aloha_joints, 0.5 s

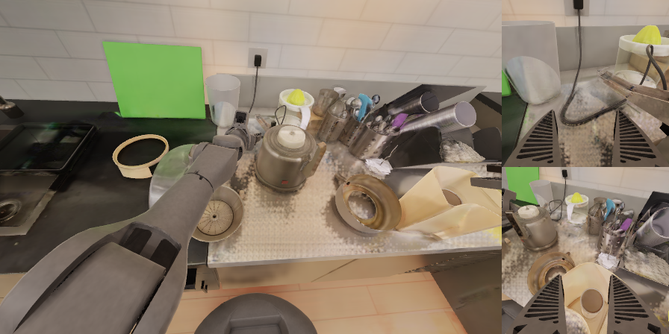R joints -90 -60 58 -108 33 -52 57, 448 -510 259, 64 29 -71, 42 -91 0, 83. L joints 8 0 31 -38 -23 17 4, 829 27 66, 83 -24 -50, -27 -96 0, 103. Camera 230 94 563, 64 -11 -76, -8 -99 7
[0.135, 0.004, 0.542, -0.665, -0.400, 0.293, 0.064, 0.86, -1.578, -1.049, 1.020, -1.893, 0.577, -0.916, 1.001, 0.69]

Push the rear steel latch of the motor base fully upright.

[0.092, -0.031, 0.546, -0.570, -0.397, 0.254, 0.056, 0.88, -1.578, -1.049, 1.020, -1.893, 0.577, -0.916, 1.001, 0.70]
